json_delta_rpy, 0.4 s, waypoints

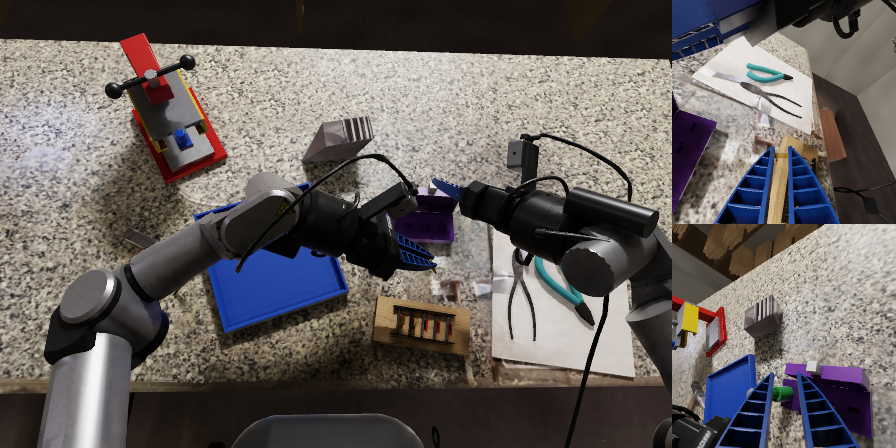R 485 -238 145, 61 52 -59, 10 -80 -60, 24. L 358 -204 124, -20 -90 -38, -86 -2 51, 13. Camera 156 -12 848, 34 -6 -94, -1 -100 6

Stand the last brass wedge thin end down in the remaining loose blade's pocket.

{"right": {"position": {"x": 23.0, "y": 0.6, "z": -17.1}, "rotation": {"roll": -24.2, "pitch": 9.3, "yaw": -3.9}, "grip": 0.24}, "left": {"position": {"x": -62.3, "y": -20.7, "z": -27.2}, "rotation": {"roll": 20.3, "pitch": -19.4, "yaw": -15.7}, "grip": 0.08}}
